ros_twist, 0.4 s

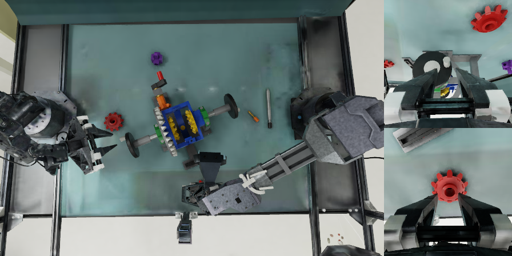R -243 -65 45, 1 1 -100, -4 -100 -1, 35. L -85 219 118, 21 -57 -80, 93 36 -1, 30. Camera -161 -10 797, 16 -2 -99, -2 -100 2

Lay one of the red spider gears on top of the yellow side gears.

right_twist: {linear: {x: 0.000, y: 0.000, z: -0.024}, angular: {x: 0.00, y: 0.00, z: 0.00}}
right_gripper: {position: 0.034}
left_twist: {linear: {x: 0.000, y: 0.000, z: 0.000}, angular: {x: 0.00, y: 0.00, z: 0.00}}
left_gripper: {position: 0.029}
